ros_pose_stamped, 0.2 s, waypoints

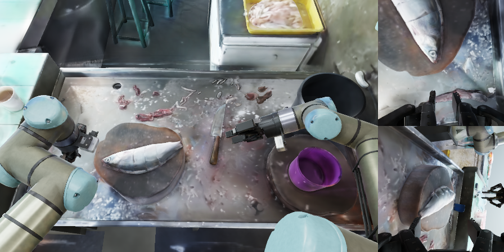R 519 -154 281, -16 87 -47, -15 45 88, 70. L 424 356 291, 9 20 -98, -98 17 -5, 27. Camera 165 -36 1015, 47 4 -88, 8 -100 0
right_pose: {position: {x: 0.5190, y: -0.1537, z: 0.2812}, orientation: {x: 0.106, y: -0.851, z: -0.514, w: 0.028}}
right_gripper: {position: 0.0696}
left_pose: {position: {x: 0.4245, y: 0.3558, z: 0.2913}, orientation: {x: -0.641, y: 0.760, z: 0.048, w: 0.097}}
left_gripper: {position: 0.0268}

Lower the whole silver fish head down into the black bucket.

right_pose: {position: {x: 0.5514, y: -0.1033, z: 0.2353}, orientation: {x: 0.127, y: -0.780, z: -0.607, w: 0.086}}
right_gripper: {position: 0.0638}
left_pose: {position: {x: 0.4374, y: 0.3518, z: 0.2462}, orientation: {x: -0.744, y: 0.664, z: 0.052, w: 0.057}}
left_gripper: {position: 0.0087}
